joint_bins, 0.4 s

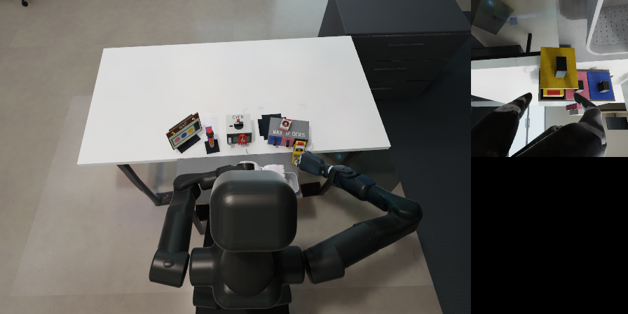R joints -51 -74 76 -11 -77 -1 -16, 454 -276 94, 74 -6 -67, 9 100 1, 55, tips 1 86 170, 0 156 180, -12 94 122, -29 102 125, -46 106 121. L joints -62 7 -65 5 44 -11 -37, 359 -146 55, 16 0 -99, -4 -100 -1, 51, tips -3 98 159, -3 170 161, 11 110 106, 31 106 108, 49 108 108. Camera -92 20 1174, 46 0 -89, -2 -100 -1

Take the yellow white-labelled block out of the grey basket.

128 128 128 128 128 128 128 167 128 128 128 128 128 128 128 128 128 128 128 128 128 128 128 124 129 113 135 124 133 143 162 128 128 128 128 128 128 128 128 128 128 128 128 128 128 128
